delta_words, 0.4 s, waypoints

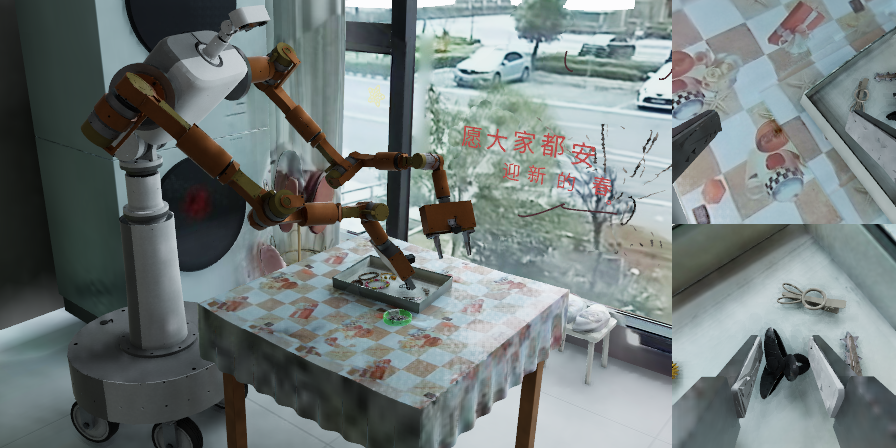R 212 851 1831, 50 85 16, 31 0 -95, 29. L 352 786 1903, 17 85 -50, -95 0 -32, 84. Camera 881, 0 34 94, 100 0 0

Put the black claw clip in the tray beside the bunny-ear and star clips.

R down 8 tipaway 0 close 2 L right 0 close 1
